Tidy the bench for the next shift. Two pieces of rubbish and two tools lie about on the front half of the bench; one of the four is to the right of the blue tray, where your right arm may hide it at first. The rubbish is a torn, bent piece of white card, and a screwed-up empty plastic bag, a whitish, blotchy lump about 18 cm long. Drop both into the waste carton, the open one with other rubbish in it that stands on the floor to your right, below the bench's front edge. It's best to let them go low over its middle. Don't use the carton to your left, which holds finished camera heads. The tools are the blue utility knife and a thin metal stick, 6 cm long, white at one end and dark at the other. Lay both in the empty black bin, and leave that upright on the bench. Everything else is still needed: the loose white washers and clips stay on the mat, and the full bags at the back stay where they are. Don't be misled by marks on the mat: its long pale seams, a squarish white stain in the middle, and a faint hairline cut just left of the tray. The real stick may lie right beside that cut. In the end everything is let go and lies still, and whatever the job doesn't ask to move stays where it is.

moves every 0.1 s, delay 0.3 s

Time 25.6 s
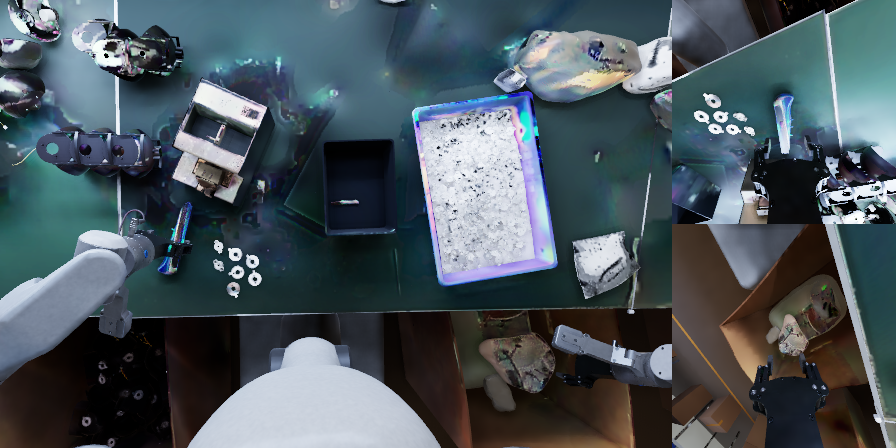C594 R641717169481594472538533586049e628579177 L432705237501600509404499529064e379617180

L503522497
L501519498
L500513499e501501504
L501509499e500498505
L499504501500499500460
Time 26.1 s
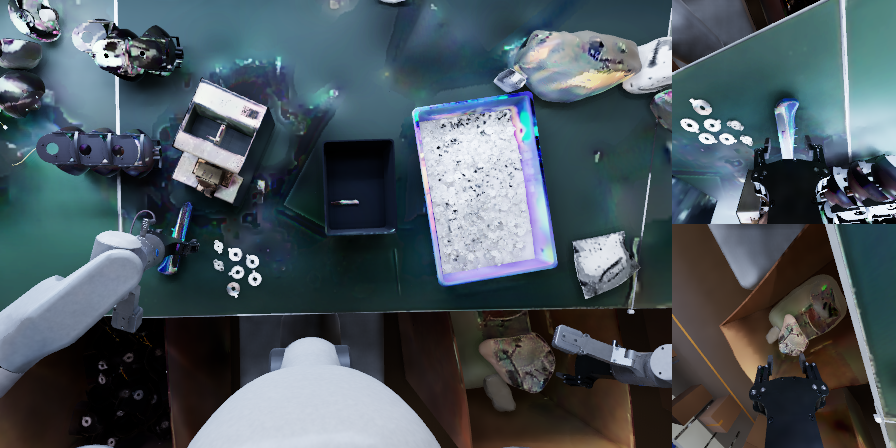C594 R641717169481594472538533586049e628579177 L433714237501600509404498530064e380622181

L499501500500499500460
L499500500500500500460
L499501500500500500467
L499501500500500500470
L499501499500500500470
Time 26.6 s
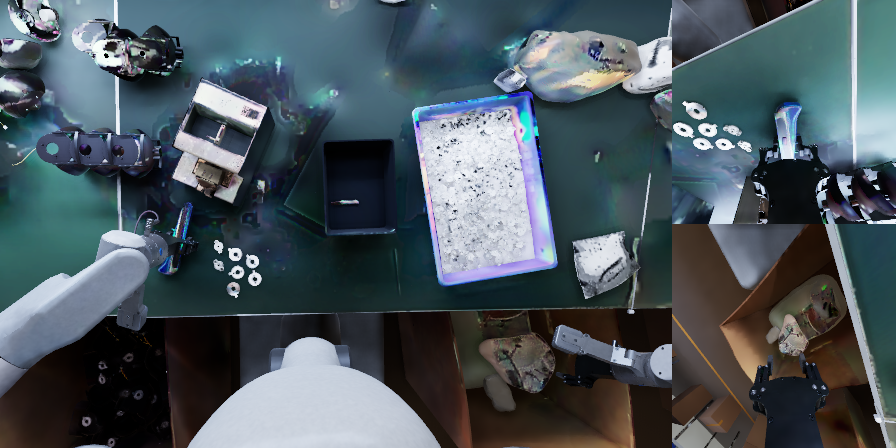C594 R641717169481594472538533586049e628579177 L434717237502600509404499529032e381622182

L499500500500500500470
hold
hold
hold
hold
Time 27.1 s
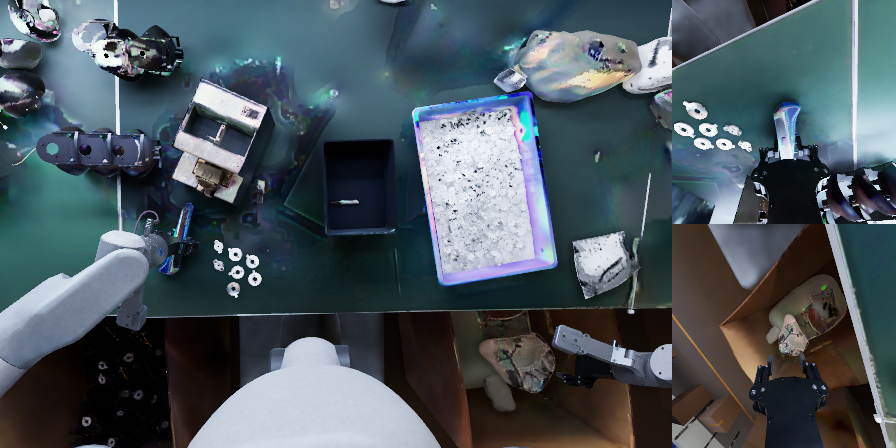C594 R641717169481594472538533586049e628578177 L434717237502600509404499529031e380622182

R500493500 L500494500
R500486501 L500488499
R506483511509498497500 L501476501
R511484520517496494500 L501466503
R516484526522494492500 L514453502500501496490
R518486532526493491500 L527445499498503492490
R518489533528494491507 L542446499497505488490
R516491533527494492507 L552450500496505485490
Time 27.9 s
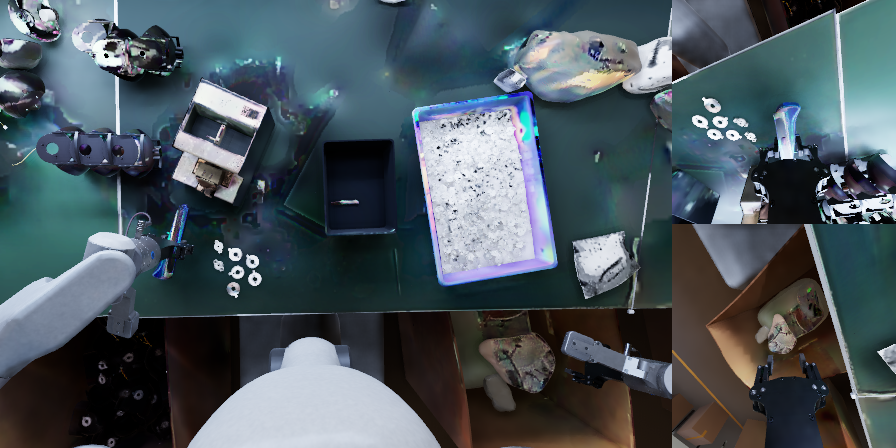C594 R644711174487598488536516592049e626571178 L434706235503600507404501528031e379618182

R514492532527494492511 L563464509497506488490
R513492532528494492508 L568477518498506493490e525525557
R512489528527494492511 L573493524499506497490e537519573
R511485527527494492507 L567502531501505502490
R510486528526494493507 L568507531502505504490
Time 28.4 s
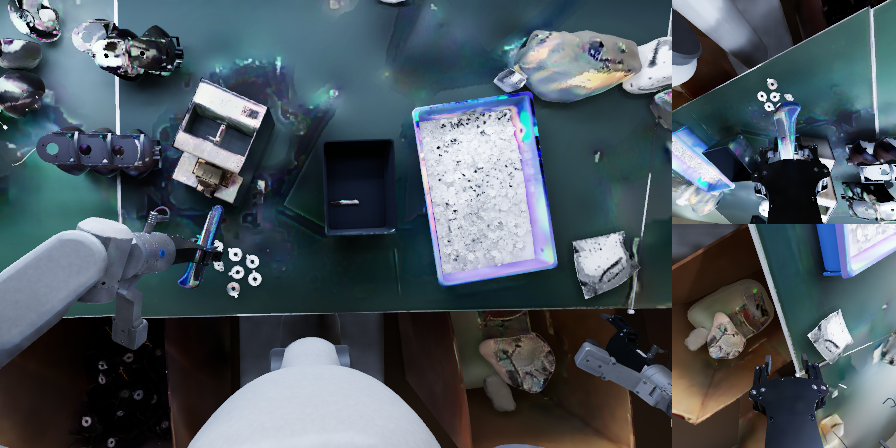C594 R653705192502593537523464590059e625568176 L458685235522597497408522534031e382618192

R509490529525493493500 L568508530503505505490
R505501524516495496500 L568508530505504507490
R501512517507498499500 L568508529506503508490e575484551
R499508511503499500500 L567510529508503508490
R498503506 L567512528508503508490
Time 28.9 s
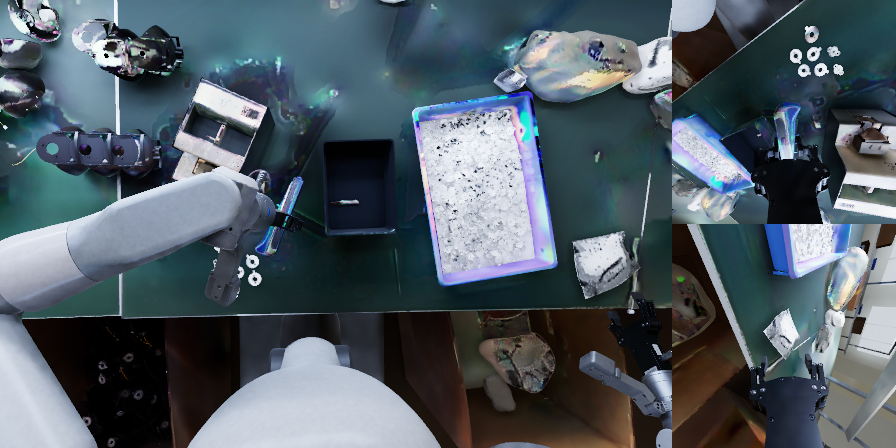C594 R660697205507568573508426567069e628578173 L489687248519598496410519539031e404623224

R499500503 L555523520506502507490e571493515
R499501503 L543531517505502505490e560494506
R499501503 L519537510503501503490
R498501502 L507538502
R499500501 L499532498
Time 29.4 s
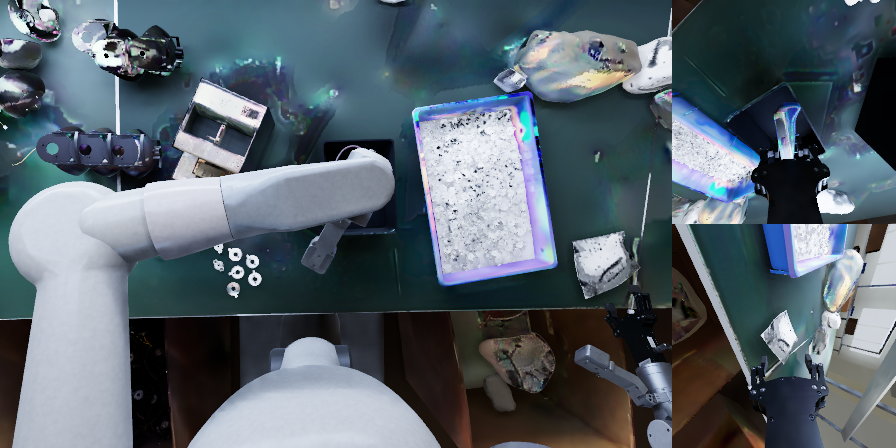C594 R660700209507563577506423563070e629584173 L523696262505600507410501544031e443619241

L501523497e508500499
L501514498e508495501
L500509501
L501504501500500500516
L502501499500500500516
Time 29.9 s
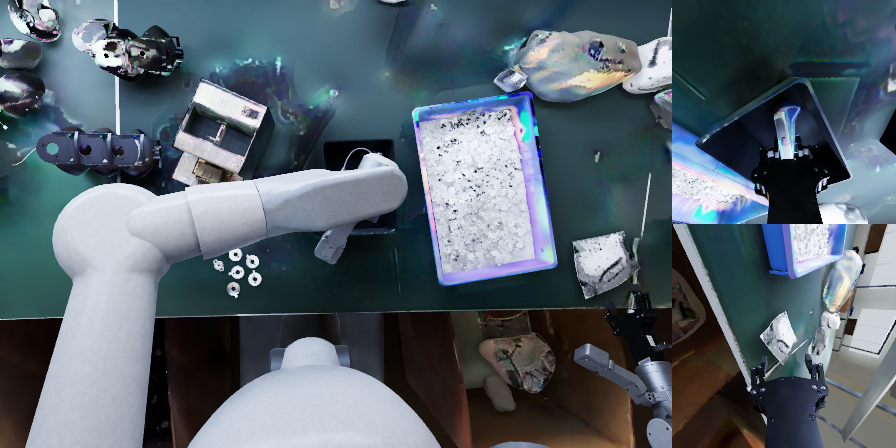C594 R660700210506563577506422563070e629584173 L526711264504600509410500544031e452622240

L502500498500501500514
L502500499
hold
hold
hold
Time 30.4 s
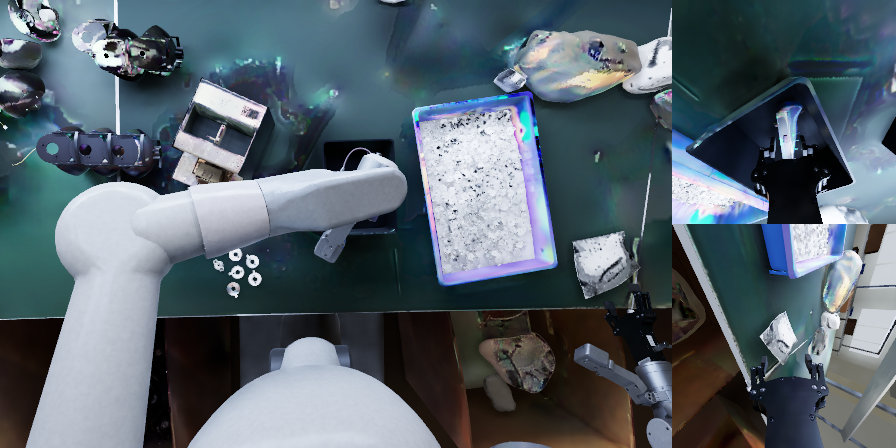C594 R660700210506563577506422563070e629584173 L526713265503600509410499544045e453621240

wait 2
L500489500
L500479500
L501462502
L501450502
L501455503e496463510
L501466503e499463508
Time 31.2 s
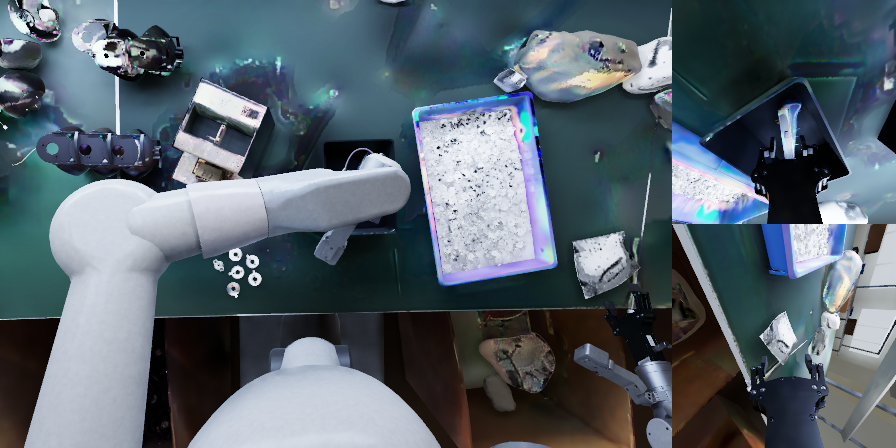C594 R660700210506563577506422563070e629584173 L526708263503600508411499545045e452618241

L498483505
L499494502
hold
hold
hold
